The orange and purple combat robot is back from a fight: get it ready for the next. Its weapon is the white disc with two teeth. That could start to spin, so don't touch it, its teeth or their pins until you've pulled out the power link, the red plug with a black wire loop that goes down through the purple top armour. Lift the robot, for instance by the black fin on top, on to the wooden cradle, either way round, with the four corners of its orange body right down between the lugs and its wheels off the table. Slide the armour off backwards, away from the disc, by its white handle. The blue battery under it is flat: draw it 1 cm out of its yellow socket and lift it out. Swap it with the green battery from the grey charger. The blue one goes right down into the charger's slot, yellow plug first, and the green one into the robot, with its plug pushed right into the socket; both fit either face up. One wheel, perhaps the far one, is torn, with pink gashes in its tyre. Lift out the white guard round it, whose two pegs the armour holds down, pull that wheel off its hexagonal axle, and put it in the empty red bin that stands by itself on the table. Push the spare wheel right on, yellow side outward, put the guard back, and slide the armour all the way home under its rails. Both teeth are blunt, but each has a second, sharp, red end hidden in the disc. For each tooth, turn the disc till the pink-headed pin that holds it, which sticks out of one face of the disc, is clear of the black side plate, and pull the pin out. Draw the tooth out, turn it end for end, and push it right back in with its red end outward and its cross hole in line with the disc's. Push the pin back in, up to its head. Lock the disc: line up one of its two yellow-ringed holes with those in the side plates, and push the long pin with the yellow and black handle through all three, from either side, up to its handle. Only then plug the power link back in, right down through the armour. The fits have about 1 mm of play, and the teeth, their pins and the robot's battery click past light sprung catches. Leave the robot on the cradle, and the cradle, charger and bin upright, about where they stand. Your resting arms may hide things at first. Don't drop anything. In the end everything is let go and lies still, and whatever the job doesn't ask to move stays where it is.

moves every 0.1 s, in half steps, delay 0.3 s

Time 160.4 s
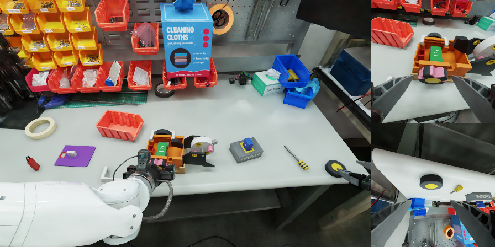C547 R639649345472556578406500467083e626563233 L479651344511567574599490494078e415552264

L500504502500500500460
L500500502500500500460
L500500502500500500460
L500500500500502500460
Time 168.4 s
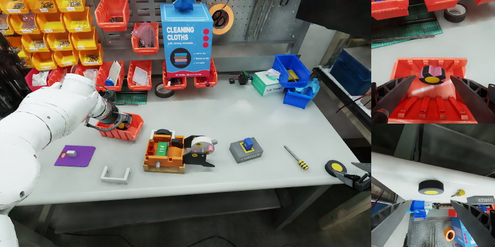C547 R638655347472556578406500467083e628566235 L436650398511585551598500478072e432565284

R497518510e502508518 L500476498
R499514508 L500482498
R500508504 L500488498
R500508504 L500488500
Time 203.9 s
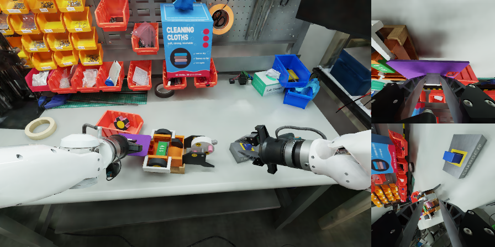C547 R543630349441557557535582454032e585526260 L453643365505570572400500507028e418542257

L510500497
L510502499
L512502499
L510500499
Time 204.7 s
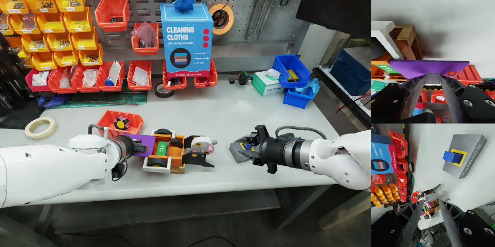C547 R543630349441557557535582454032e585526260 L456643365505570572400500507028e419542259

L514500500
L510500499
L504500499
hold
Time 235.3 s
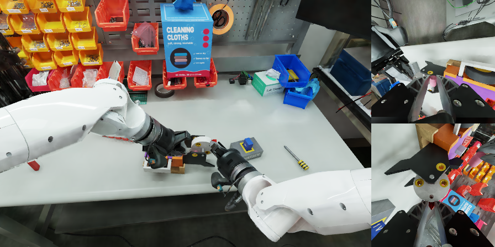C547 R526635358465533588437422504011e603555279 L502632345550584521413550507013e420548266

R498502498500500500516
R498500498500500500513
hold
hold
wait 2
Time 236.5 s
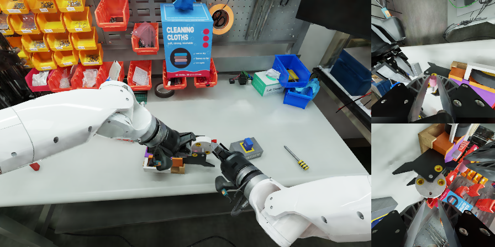C547 R528633352459537583436423502026e606549271 L508633343550584522414550506013e423547267

R534496500489480491500 L541518493
R539492507493484491500 L541520491
R526496505497492494500 L525512493
R522498503497492496500 L513506508
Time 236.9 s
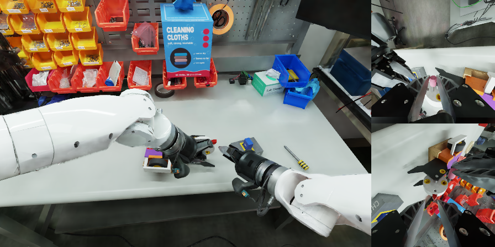C547 R534632350449546573432427498026e608541258 L518635339550584521413550507013e428545270

R520498498493486495500e500494484 L508506517
R526496505495488493500 L509506521
R522494505497490496500 L508506517
R516498502497492496500 L506504515
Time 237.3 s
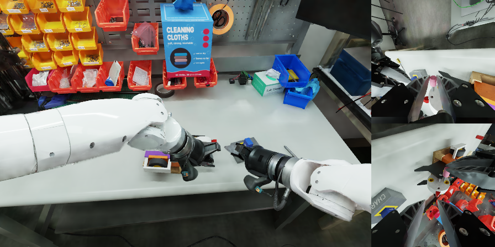C547 R539631349444551565429430495026e607538254 L522637340550584521413550507013e431546273

R518498504497492496500 L504502515
R516498500495490495500 L504502515
R518496502497492496500 L504502515
R512496503 L503500508
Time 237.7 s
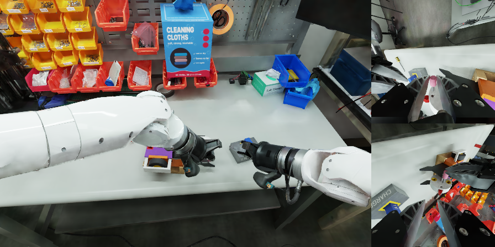C547 R541631349441555560428431492026e606537252 L523638343550584521413550507013e433547275

R506500503 L501500504
hold
hold
L500498502498498500490
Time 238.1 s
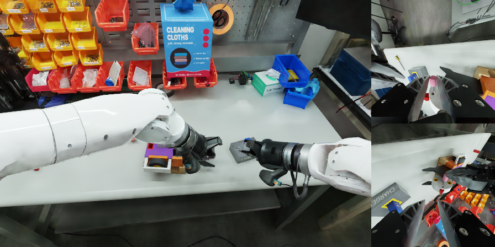C547 R543630350440557557427433490026e605536252 L523638345550584521413550507013e434547276

L502496502
L501498504
L501500506
L501500510
L501500512
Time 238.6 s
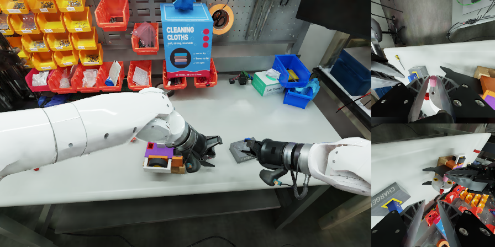C547 R543630350440557557427433490026e605536252 L523638345550584521413550506013e435548276

L501500510
L501500510
L501500512
L501500512
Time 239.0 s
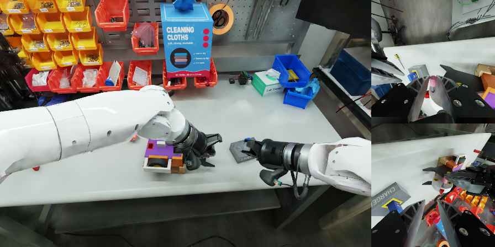C547 R543630350440557557427433490026e605536252 L523638348550584521413550506013e436548277

L501500512
L500500514
L501500512
L501500512
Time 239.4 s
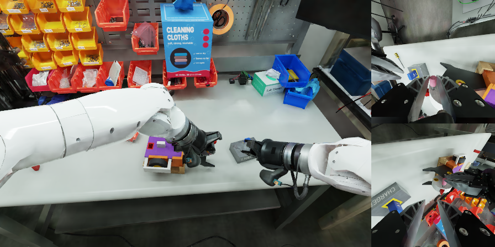C547 R543630350440557557427433490026e605536252 L524638350550584521413550506013e437549278

L501500512
L501500510
L501500506
hold
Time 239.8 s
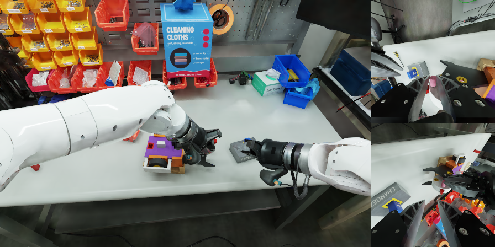C547 R543630350440557557427433490026e605536252 L524638352550584521413550506013e438549279

hold
hold
hold
L500498502500500500514
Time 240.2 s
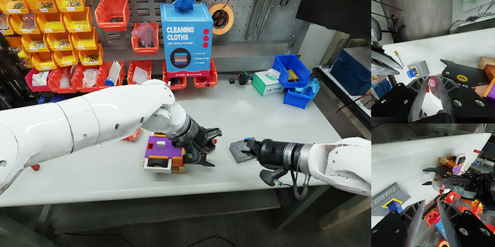C547 R543630350440557557427433490026e605536252 L524638353550584520413550506013e438550279

L500498500500500500509
L500500500500500500506
hold
hold
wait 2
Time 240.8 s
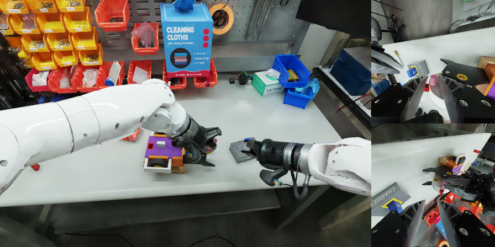C547 R543630350440557557427433490026e605536252 L524638353550584521413550506021e440549279

L498502498502500514500
L498502500503500529500
L502498502504500537500
L497498508503498539500
L497498506504498537500
L495496507506498535500
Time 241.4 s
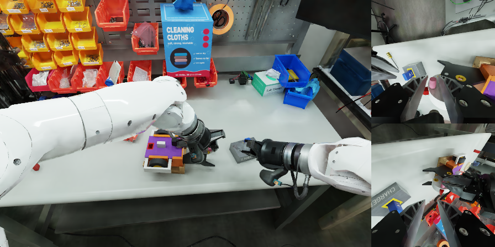C547 R543630350440557557427433490026e605536252 L523639352535591521406535506021e447546279

L489490507503500523500
L485484506503500510500
L475482509
L473484507
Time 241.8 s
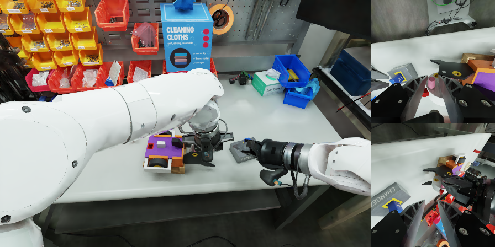C547 R543630350440557557427433490026e605536252 L523639352513596523401512506021e459543279

L467492506
L465498506
L478478497
L493456491
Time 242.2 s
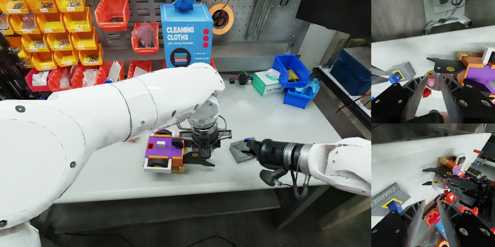C547 R543630350440557557427433490026e605536252 L519636353512596524401511506021e459541277

L501452492
L501460494
L498478498
L500490502
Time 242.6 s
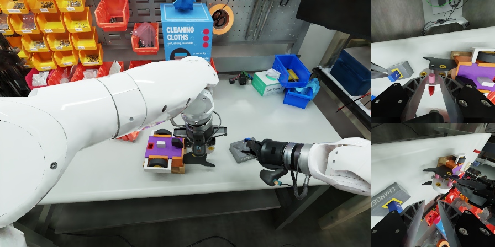C547 R543630350440557557427433490026e605536252 L516630352511596524401511505021e457539275

hold
hold
hold
hold
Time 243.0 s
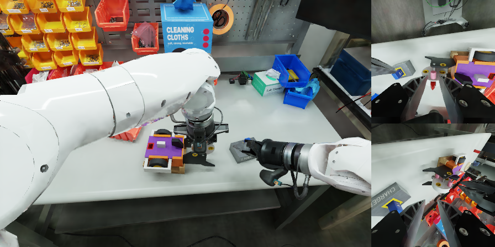C547 R543630350440557557427433490026e605536252 L516628351512596524401511505021e457537274

R500500500507492493506 L500490502504514502479
R500500500516484484506 L500484502506528503479
R502498502521480478500 L502480502508534501491
R502500500523478479500 L502482500508538503500
R502500502523478479500 L504484499506538503500
R502502500523478479500 L506484501508538501500
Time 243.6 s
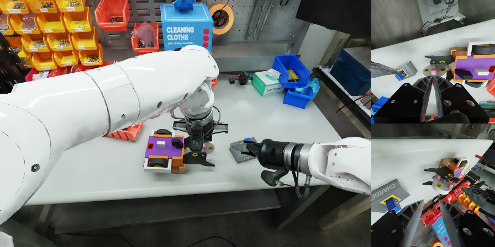C547 R543630349440557556422442477031e605535252 L516625352514596526403508522000e454538274

R500498502523478479500 L506482503510538501500
R502500500523478479500 L508482501508538503500
R502500500523478477500 L514486504508538503500
R502502500523480477500 L504486513511536505500
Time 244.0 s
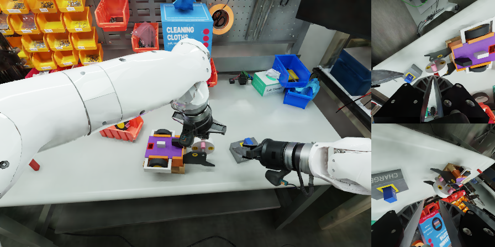C547 R543630350440557556420460455031e602534253 L516621353518594527413503549000e449539274

R502500502523480479500 L502494516511536505500
R500502500523478479500 L508498515512536503500
R502502500523478477500 L512506514512536503500
R502502500523480477500 L515508512512536501500e514494498
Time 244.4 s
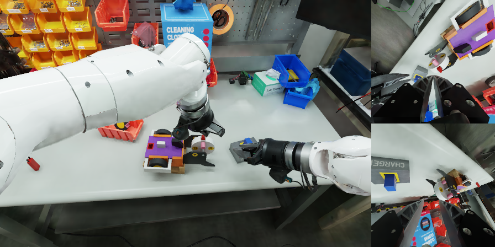C547 R543630350440557556424481437031e599532255 L518618354524593528430496571000e449539274

R502500502523480479500 L513512512512536503500e525482491
R500500500521478478500 L498514514513536510500
R502500500523478479500 L501518510513536506500
R502500502523478477500 L501520508513534506500
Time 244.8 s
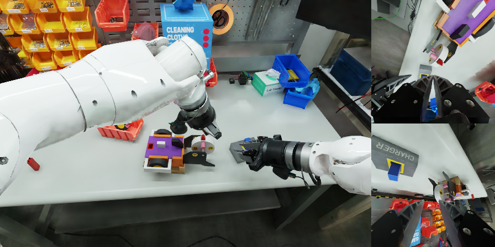C547 R543630350440557556434505425031e596531257 L522620357530591529451488587000e448540275

R502502500523478477500 L500526502513534506500e500498498
R502500502523478479500 L500526500515536506500e500496498
R502502500523480479500 L496538498513530508500
R502500502523480479500 L496548498509522505500
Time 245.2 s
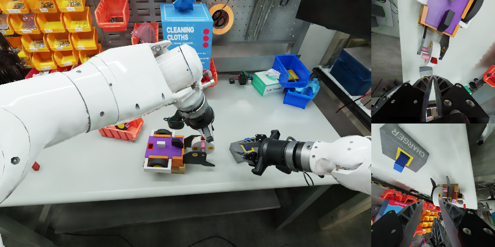C547 R543630350440557556450528418031e592529258 L523622359535589531476477594000e450540275

R500500500523478479500 L478538497504512502500
R500500500523478479500 L460520497
R500500500523478479500 L449508502
R500500502523478479500e502500498 L452510500
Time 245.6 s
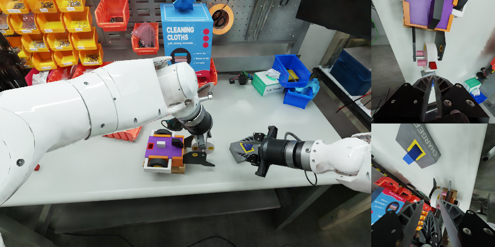C547 R543630350440557556469548418031e587527260 L522629359537587532493469595000e448540275

R502500502523478479500e509502495 L454520500
R498494504525478479500 L456528499
R498494504525478479500 L464538500
R496494501523480481500 L470544498e493508505
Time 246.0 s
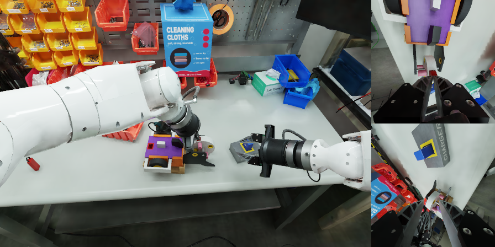C547 R544631350440558555492564424031e585527261 L512631360537587532493469595000e443541274

R498496502514488488500 L484532496e501504504
R498496500511490491500 L490530497
R498496500513488490500 L498528498
R498496502511488489500 L497532494
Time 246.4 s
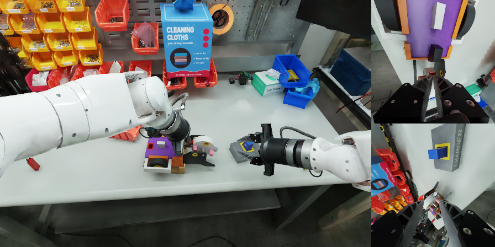C547 R544631350440558556510574434031e586527261 L506637360537587532492469595000e440543275

R498498502509492493500 L497526496
R498496502506496497500 L499518496
R496498500507494495500 L500516496
R498498500509490491500 L500518496
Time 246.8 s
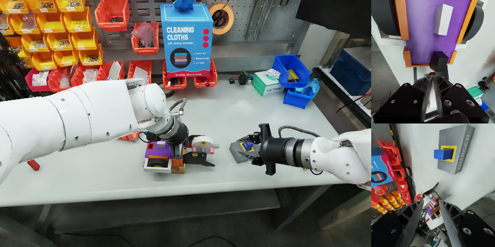C547 R544631350440558556520578441031e586527261 L506642360537587532492469595000e440544276

R496496500511488491500 L502520496
R498494502513490492500 L502520496
R498496502509494495500 L502514496
R496496500507494495500 L500510498
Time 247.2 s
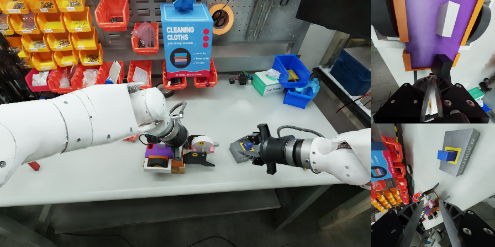C547 R544631350440558555528580447031e586527261 L506644360537587532492469595000e440545276

R498498500509492493500 L500506496
R496496500507494495500 L500506496
R496496500 L498504498
R496496500 L498504498
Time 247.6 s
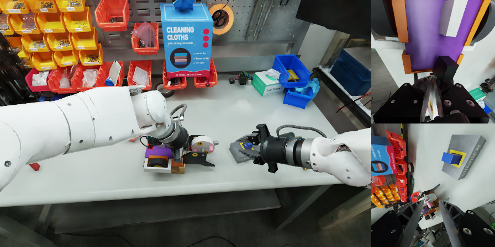C547 R544631350440557556535581454031e586527261 L507646360537587532492469595000e441545277

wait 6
L493474493
L487448488
L481422492500494500500
L481418488498490498500
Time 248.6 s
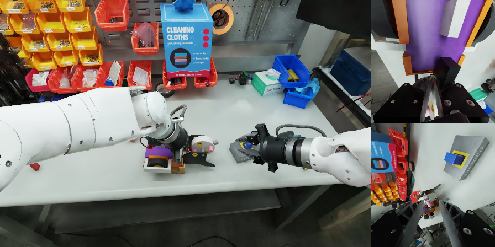C547 R544630350440557556536582455031e586527260 L506645358537588530493470595000e440544276

L493436491493480495524
L500460496487468494524
L512472497487466494517
L516472500489466495500
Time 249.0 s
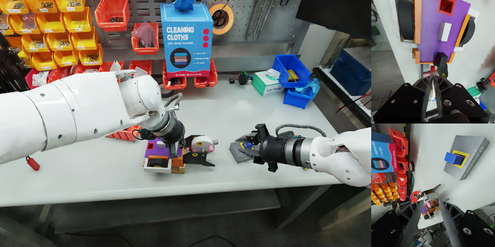C547 R544630350440557556536582455031e586527260 L503633356535588530488472595003e438539271

L520478498489464495500
L522480499489464495500e529486497
L525484495489466495500e535484496
L520484498488464497500
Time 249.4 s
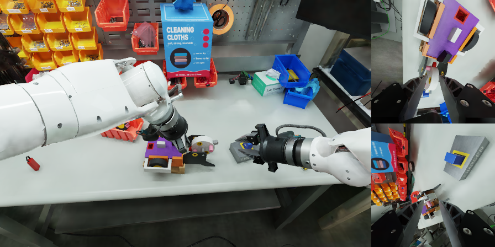C547 R544630350440557556536582455031e586527260 L505628355530591529459484590023e441537270

L518488498488464497500
L524486499491464495500
L524488499491464495500e558478487
L522490499490464497500e571474482
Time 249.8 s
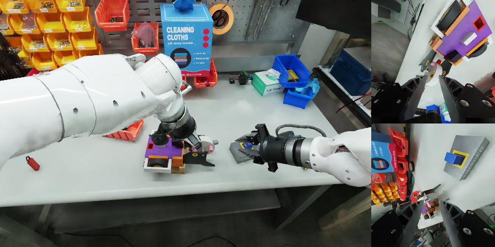C547 R544630350440557556536582455031e586527260 L509627353526593527437495578023e448534269

L514490504492462499500
L516490502492462499500
L518492498492464499500
L518494498492464499500
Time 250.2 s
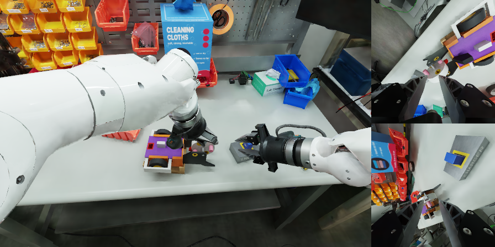C547 R544630350440557556536582455031e586527260 L515626352522594526419503558023e459531267

L516496500492462497500
L516496502494466499500
L508496503498478500500
L506498503498482500500e504504502
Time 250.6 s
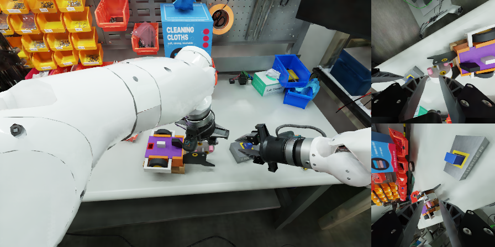C547 R544630350440557556536582455031e586527260 L520626350518595524406509534023e470530265

L506502501498478500500e495506509
L516506498497476496500
L512502497496486498500
L504502500498490500500e486508514
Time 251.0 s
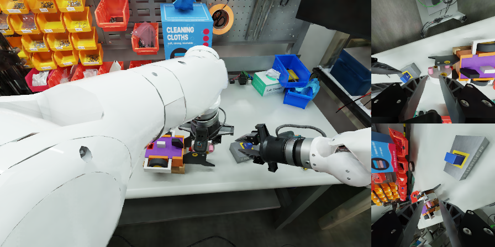C547 R544630350440557556536582455031e586527260 L521626350513596524402509517023e476531264

L504504502498486500500e475508519
L510502497497490496500
L510498497
L502494502
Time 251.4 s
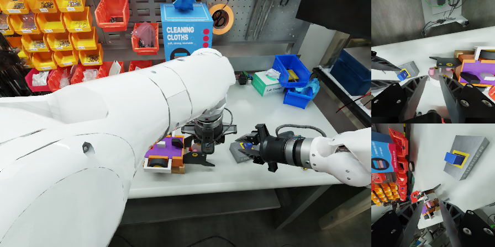C547 R544630350440557556536582455031e586527260 L521628350510597524401509506023e476532266

L502496500
L502496502
L502496500
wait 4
L501518506
L503534510
L503536506500502502500
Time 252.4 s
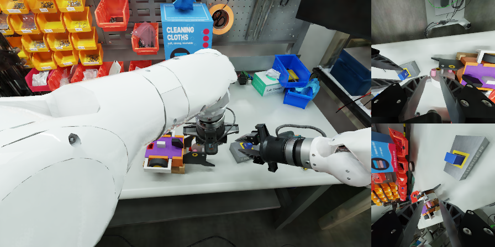C547 R544630350440557556536582455032e586527260 L523628350512597523401511504023e474533268

L503528506e483518524
L503524506e477520525
L508522503
L506520503
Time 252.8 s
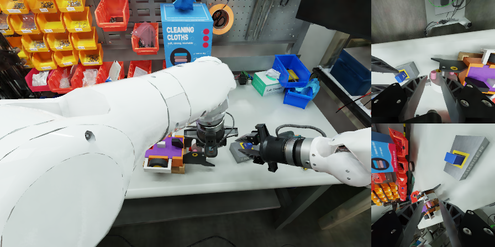C547 R544630350440557556536582455032e586527260 L523633352511596524401510505023e474535270

L501514504
L501514504
L501514504e486514514
L501518504e484516516
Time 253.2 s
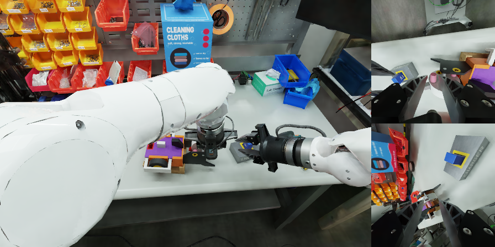C547 R544630350440557556536582455032e586527260 L524637352512597523401511505023e471538273

L506512501
L504506500500500500477
L500502502502500500477
L500502502500500500487
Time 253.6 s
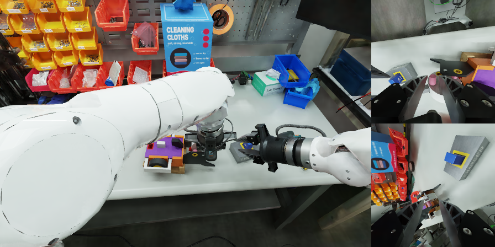C547 R544630350440557556536582455032e586527260 L524639353511597523401511505023e470539275

L500502500500500500487
L500500502500500500487
hold
hold
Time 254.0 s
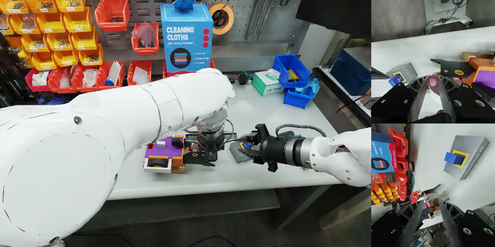C547 R544630350440557556536582455032e586527260 L524639353511596524401511505013e470540275

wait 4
L499500488
L499500474
L498500464
L498500464
R492504501512500497500 L487490462
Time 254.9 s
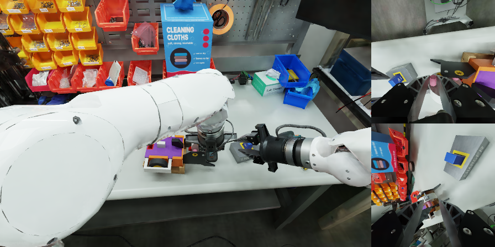C547 R544630350440557556536582455032e586527260 L524639351511596524401511505013e470538274

R482506502525500495500 L476478463499500496490
R473512493529500495500 L460476479500500482490e420478480
R471514492531500494500 L446482493499500472490
R471514490529502493500 L442490497496498467490
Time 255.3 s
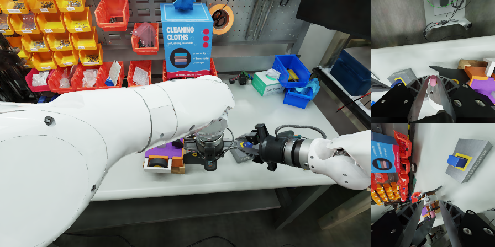C547 R542630351442553562538585463032e587528261 L522638344512596524401512505013e463535271

R473512491525502495500 L450494498495500471490
R479510491517500496500e490512531 L464500498496500479490
R483508494512500497500e484510530 L472500499498500484490
R486508498513502496500 L476498497498500486490
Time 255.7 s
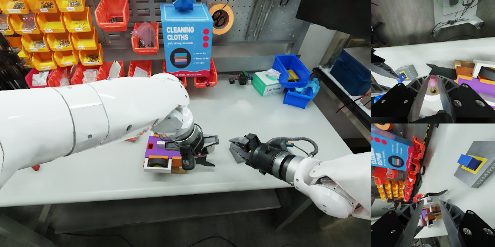C547 R538632351446540574542589483032e588530265 L511634345532592524405532505013e446534268

R488508497513502496500 L476498497497498488490
R488506497510502497500 L484500496497500490490
R490506497506502499500 L486500496497500490490
R494504497 L490500499499500494490
